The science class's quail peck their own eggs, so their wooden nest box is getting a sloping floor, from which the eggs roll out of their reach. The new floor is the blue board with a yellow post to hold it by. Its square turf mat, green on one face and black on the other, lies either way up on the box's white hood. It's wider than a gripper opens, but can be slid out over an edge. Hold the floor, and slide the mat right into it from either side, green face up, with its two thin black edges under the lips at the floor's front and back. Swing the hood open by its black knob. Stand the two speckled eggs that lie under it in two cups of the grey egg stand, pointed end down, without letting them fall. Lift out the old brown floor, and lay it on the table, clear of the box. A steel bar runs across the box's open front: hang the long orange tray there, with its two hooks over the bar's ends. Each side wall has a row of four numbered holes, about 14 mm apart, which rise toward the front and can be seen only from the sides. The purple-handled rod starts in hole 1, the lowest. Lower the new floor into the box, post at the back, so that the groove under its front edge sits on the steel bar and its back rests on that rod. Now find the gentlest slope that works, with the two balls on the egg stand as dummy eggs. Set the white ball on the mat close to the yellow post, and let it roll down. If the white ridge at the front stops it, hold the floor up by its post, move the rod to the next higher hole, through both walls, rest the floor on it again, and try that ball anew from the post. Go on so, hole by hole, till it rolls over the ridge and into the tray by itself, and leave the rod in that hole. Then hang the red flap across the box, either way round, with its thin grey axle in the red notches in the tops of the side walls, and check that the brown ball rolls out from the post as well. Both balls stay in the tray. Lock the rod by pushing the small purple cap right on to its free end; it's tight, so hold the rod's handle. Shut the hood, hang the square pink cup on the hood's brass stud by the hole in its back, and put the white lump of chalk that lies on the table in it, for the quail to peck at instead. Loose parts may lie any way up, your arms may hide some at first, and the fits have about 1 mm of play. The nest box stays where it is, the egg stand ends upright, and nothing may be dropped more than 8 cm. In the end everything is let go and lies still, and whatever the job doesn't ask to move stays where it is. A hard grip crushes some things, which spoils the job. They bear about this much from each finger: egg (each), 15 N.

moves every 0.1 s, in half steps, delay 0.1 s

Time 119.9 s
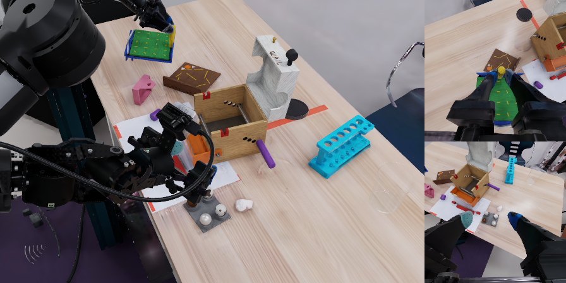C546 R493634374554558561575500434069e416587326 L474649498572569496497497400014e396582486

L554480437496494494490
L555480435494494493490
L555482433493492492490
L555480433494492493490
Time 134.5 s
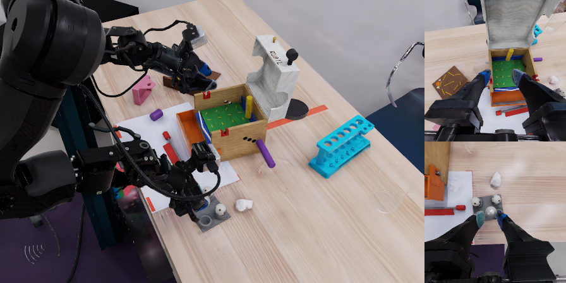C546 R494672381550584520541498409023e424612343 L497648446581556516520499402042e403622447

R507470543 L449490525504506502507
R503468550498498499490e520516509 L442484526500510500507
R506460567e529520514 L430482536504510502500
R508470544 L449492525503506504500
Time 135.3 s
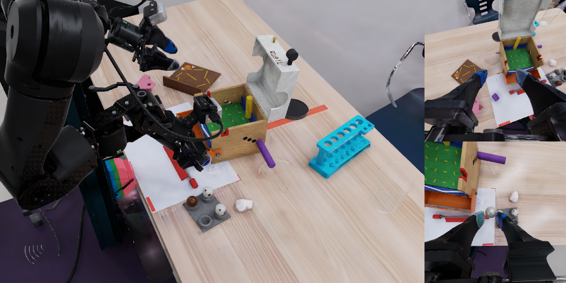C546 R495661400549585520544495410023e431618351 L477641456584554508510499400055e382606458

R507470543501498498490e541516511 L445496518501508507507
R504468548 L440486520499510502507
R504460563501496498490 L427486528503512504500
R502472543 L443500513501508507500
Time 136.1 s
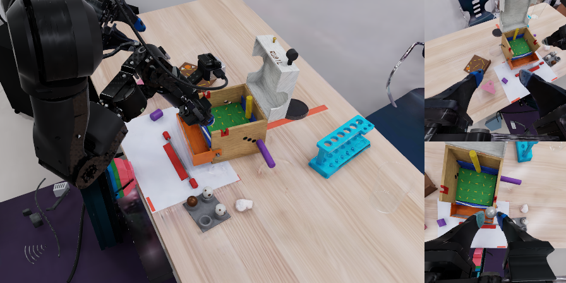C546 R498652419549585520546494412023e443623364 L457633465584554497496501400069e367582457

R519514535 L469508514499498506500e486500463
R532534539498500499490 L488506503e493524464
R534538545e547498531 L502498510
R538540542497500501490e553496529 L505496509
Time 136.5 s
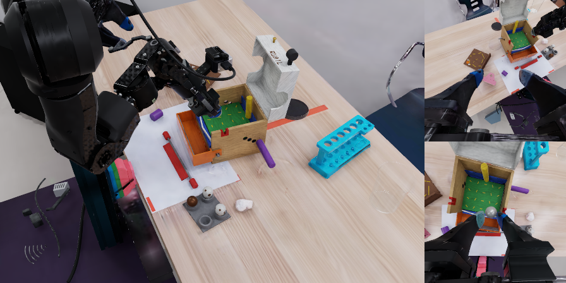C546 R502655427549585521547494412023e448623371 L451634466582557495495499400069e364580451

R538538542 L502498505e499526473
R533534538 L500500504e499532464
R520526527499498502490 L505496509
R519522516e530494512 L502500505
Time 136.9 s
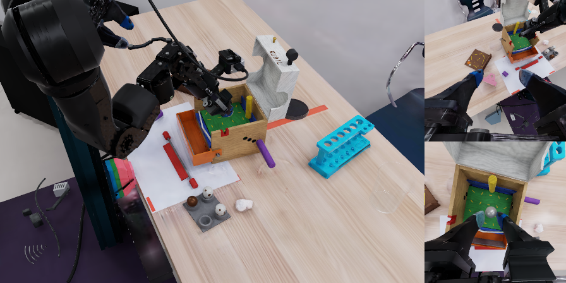C546 R508662435549585520548493413023e455622377 L452633467583556496496499400069e364583447

R517522515e530494507
R517520510 Le502524472
R513516506 Le503526470
R506508505 L501496503
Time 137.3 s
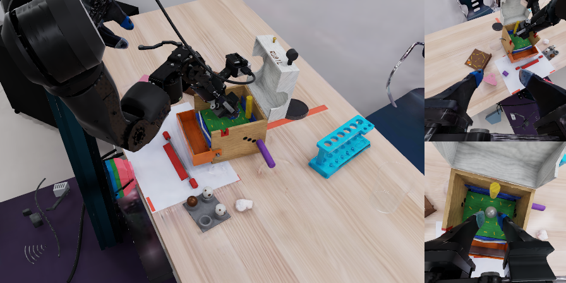C546 R512667437548585520549493413023e460621379 L452634467582557496495499400069e364585445

R506506505
R506510505
R506512505e517496501 L500502496
R506512505e520496500
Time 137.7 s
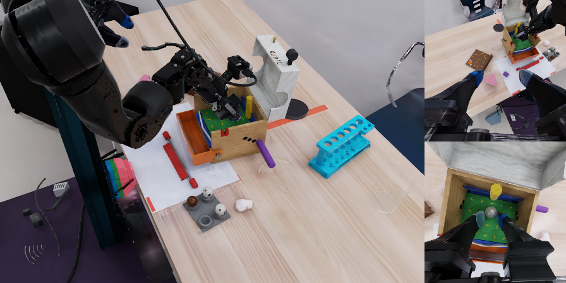C546 R513669438548585520548493413023e461620380 L452634467583556497496500400069e364586444

R513510501
R507508499
R500506496 Le502508492
R497506496497500501515 Le502506492
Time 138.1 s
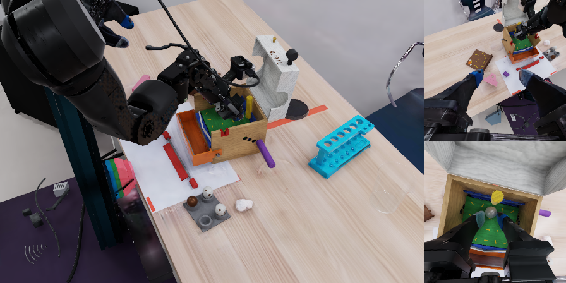C546 R515669439549585521549493413023e463620381 L452634467582556496496499400069e364587443

R497506496497500501515
R497504496499502502510
hold
hold
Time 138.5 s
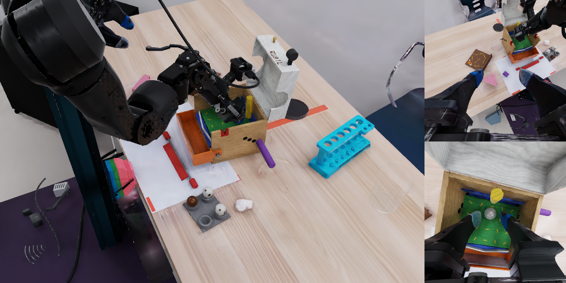C546 R514670439549585520548493413037e463620381 L452634467583556496496499400069e365588442

hold
hold
hold
hold
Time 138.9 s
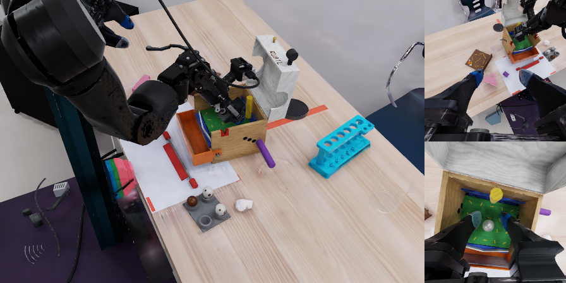C546 R514670439549585520548493413037e463620381 L452634467583556496496499400069e365588442

hold
hold
hold
hold
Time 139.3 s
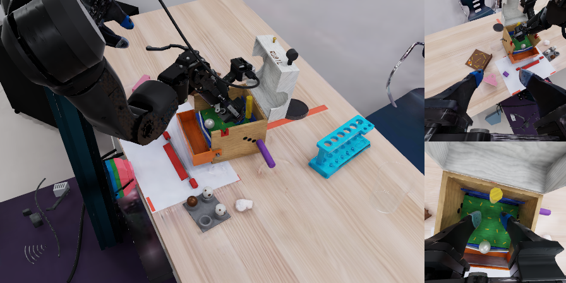C546 R514670439549585520548493413037e463620381 L452634467583556496496499400069e365588442

hold
hold
hold
hold
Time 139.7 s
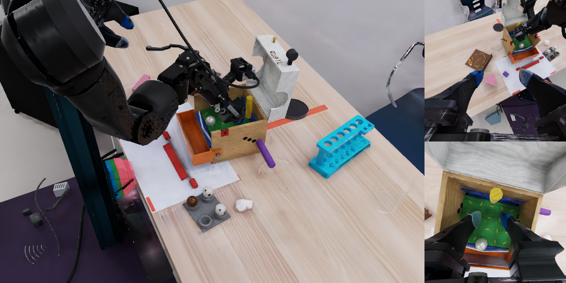C546 R514670439549585520548493413037e463620381 L452634467583556496496499400069e365588442

hold
hold
hold
hold
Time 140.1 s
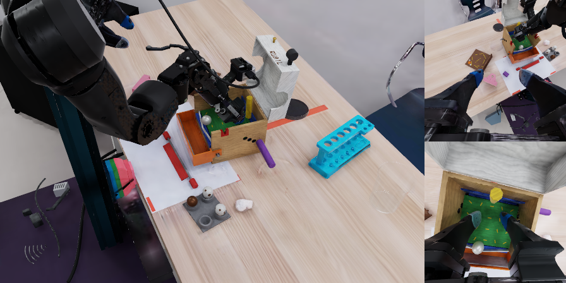C546 R514670439549585520548493413037e463620381 L452634467583556496496499400069e365588442

hold
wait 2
R488474492
R474448486503502504500
R486456491
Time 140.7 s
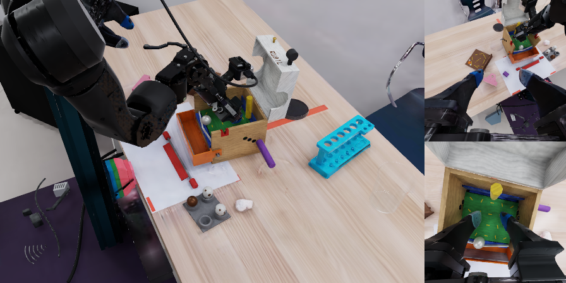C546 R512668438546586519547494412037e463620380 L452634467583556496496499400069e365588442

R502468492507504503500 L527508490501496498495
R507474486508510511500 L552518478501492498495
R511468485512512512500 L567514470499492493500
R513466486513512515500 L573510472500492491494
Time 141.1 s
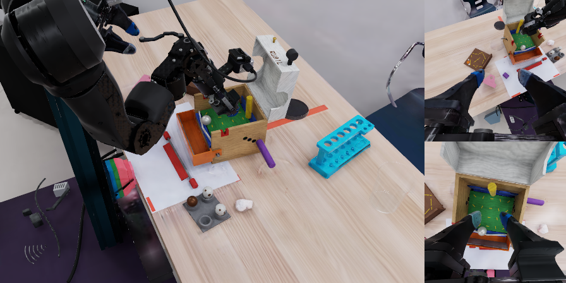C546 R510661436542588522544501410037e462621377 L457637465582558500500500400065e367593443

R516464485513514515500 L574512473500492491494
R517464488514514513500 L572512474500492491500
R517464488515514511500 L569514475499490493494
R516464485514514513500 L572516474497490492495
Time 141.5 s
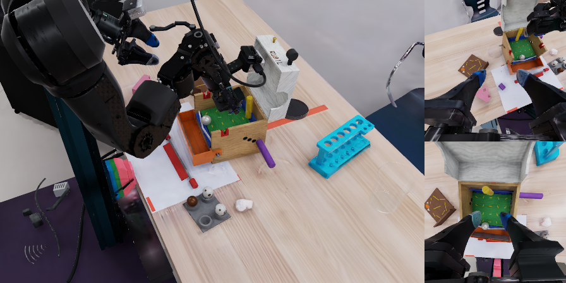C546 R511656433533591527535515407037e464621375 L469641460583555506506502400058e375605442

R518464486512512512500 L570514473497492492500
R518468489514514513500 L569518475499490493494
R517472488514516513500 L573518472499490493494
R516474485513514510500 L569518470496490494500
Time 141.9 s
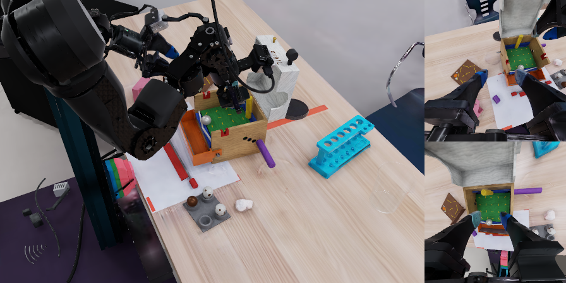C546 R513650431525591532523527406037e465620375 L481645455584553511512502401051e385614438

R516478485513514510500 L568516472496490494494
R516484485515516511500 L569520470498490495494
R515488487513516510500 L567518470498492495500
R513494486514518509500 L569516470498492495494e564520501
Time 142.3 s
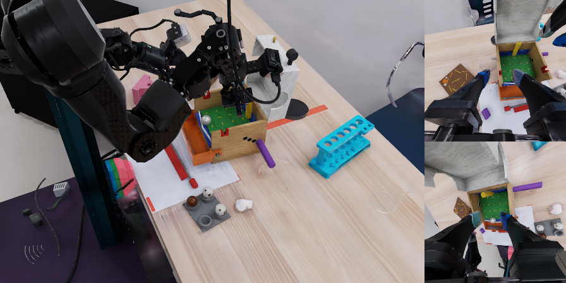C546 R515647429521590539511537408037e466620374 L493650450584551517519501402044e397621434

R511498485515518511500 L571518471498490495495e567518507
R509502485513516510500 L568516472500494496500
R510500487514516509500 L570516473500494496494
R509502486515518511500 L571516471501492494494
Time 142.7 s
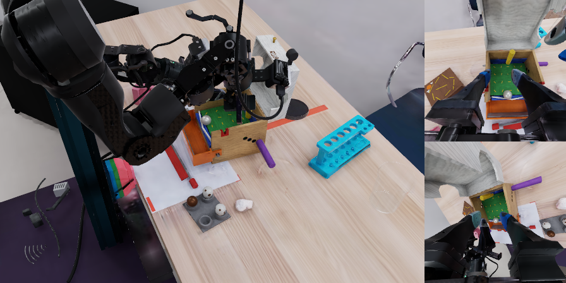C546 R516647426518587545497546412037e464621374 L506655445584550522525500403038e409624433

R509504486513518510500 L567516470500492496500e574502502
R511506485516522512500 L543508478e546500519
R512508484520524514500 L520496494
R514516480520528514500e484504492 L506496507
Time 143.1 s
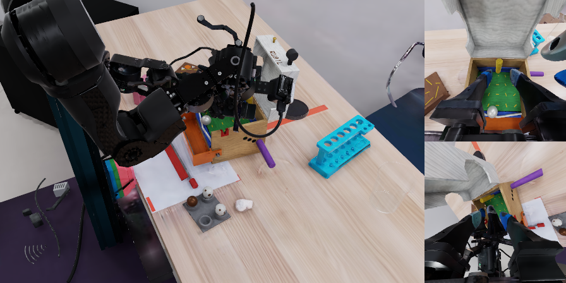C546 R518648424518583553481556419037e461622374 L515657440584548525529499404034e419624432

R513520482520528514500e481504493 L498502504
R511534476516528512500 Le501500521
R513542477516530512500 Le502500523
R507550481518528513500 L502498505
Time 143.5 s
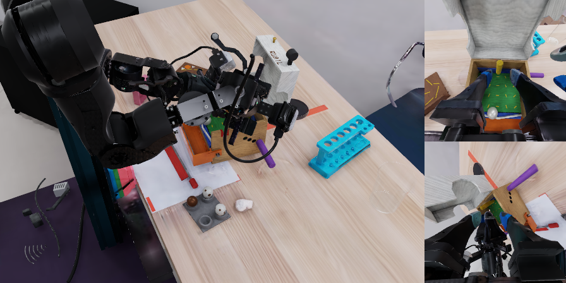C546 R520652420522576561461564434037e457622374 L516657440584548525529499404034e420624434

R508554482517530510500 L500500504
R509558480517530510500
R508556484517530510500e488502492
R506536487510518507500e495504482
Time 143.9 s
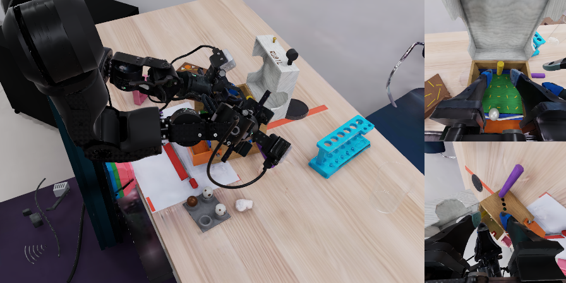C546 R522662417531569565444569454037e452622377 L516657440584548526529500404034e420624435

R502534486506514505500
R510530487509516504500 Le502500514
R508532488508518506500 Le502500514
R506520492505512503500e502504481
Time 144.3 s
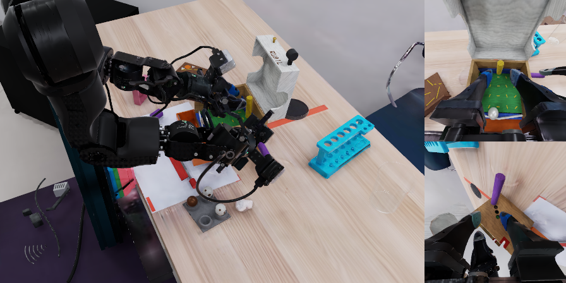C546 R522669414535566566435568466037e451623375 L516657440584548525529499404034e420624436

R508512502506508501500e507504477
R506520496
R504522497501504503500
R509514500502506501500
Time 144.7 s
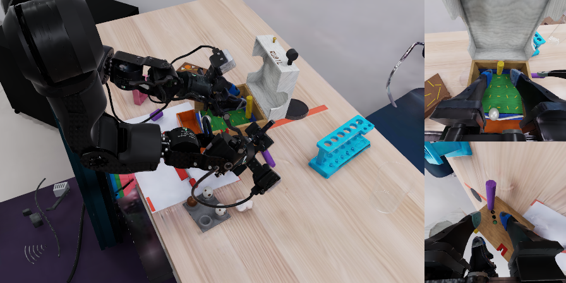C546 R523673414537565566432568472037e452623373 L516657440584548525529500404034e421624437

R513508501503506499500
R512510503503506499500
R510506502
R508500502
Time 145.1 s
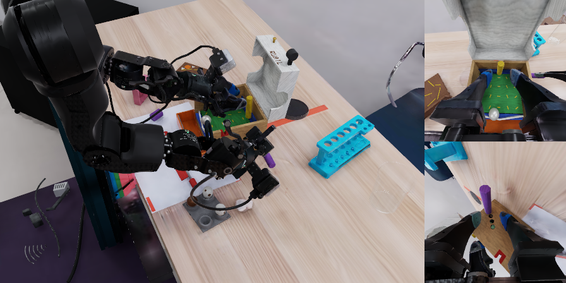C546 R524676415539564566430567475037e453623374 L516657440584548526529500404034e421624437

R508496502
R507496499
R506498501e504502491
R504498500
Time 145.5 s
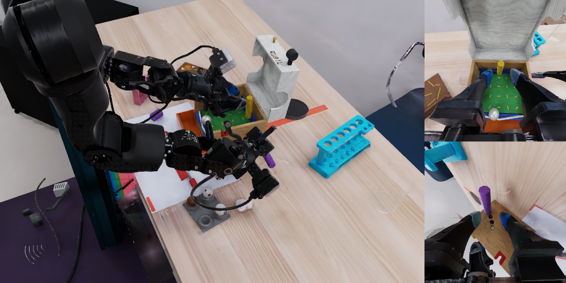C546 R524676415540564566430568477037e453623374 L516657440584548526529500404034e421624437

hold
hold
hold
R507504503 L507506503
R511508510 L514510504
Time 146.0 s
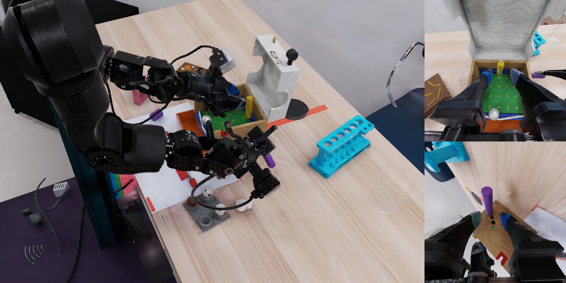C546 R525676415540564566431568476037e454623374 L516657441584548526529500404034e421624437

R512506512 L515510505
R507502508 L513502501
R508504506 L510502502
R510506507 L513504501
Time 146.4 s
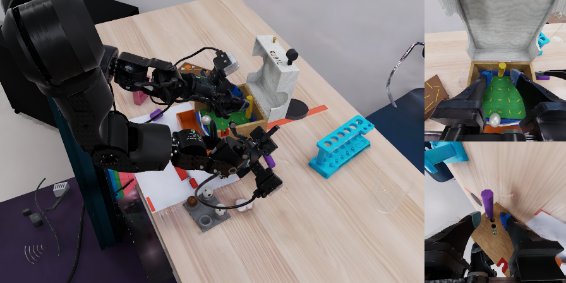C546 R526677416540564566431568476037e456622374 L518659442584548526529501404034e423624437

R511504510 L514506504
R511504510 L514506502
R506502505503500499463 L510504502500500500466
R504500502503500499463 L504500500498500499466e507498508
